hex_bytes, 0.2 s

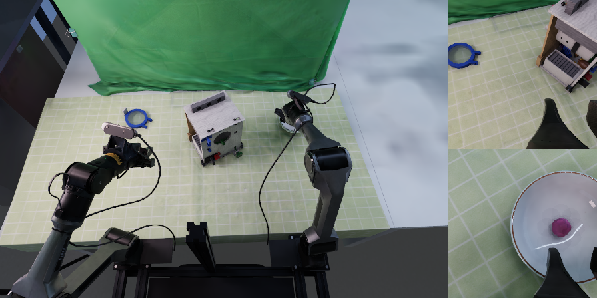R 282 856 617, 24 87 43, 88 0 -48, 32. L -229 646 364, 26 68 69, 95 -4 -32, 32. Camera 934, 0 87 49, 100 0 0

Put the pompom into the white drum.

7DF8128407E07F581EAAC800800800800800800AB9
